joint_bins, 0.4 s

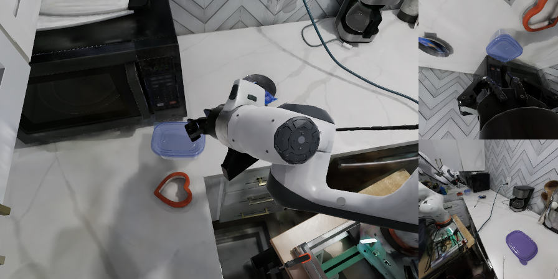R joints -19 -26 64 -137 -16 165 54, 427 -445 197, 17 -70 -69, 98 20 3, 43. Camera 560 -94 756, -20 -44 -87, -91 42 0

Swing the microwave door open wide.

82 106 174 142 121 147 150 129
